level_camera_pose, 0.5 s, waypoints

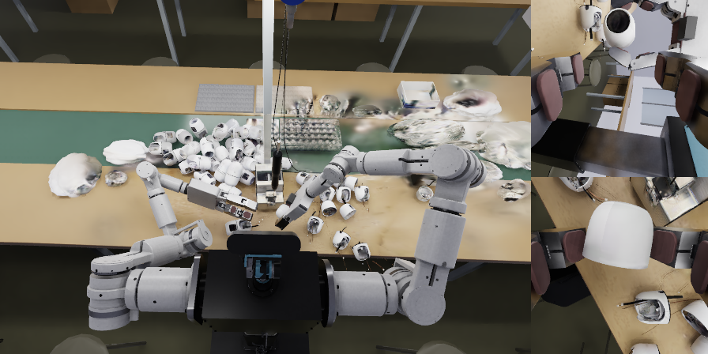R 108 1273 590, -28 95 13, 50 3 87, 52. L -28 1226 578, 94 20 -26, 19 -98 -8, 102. Camera 1415, 2 85 52, 100 -2 0
R527818398472595513550503587052 L493807395594520474519402492102

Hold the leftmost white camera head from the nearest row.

R509816389460591508513497599030 L494807394594520472519402494102
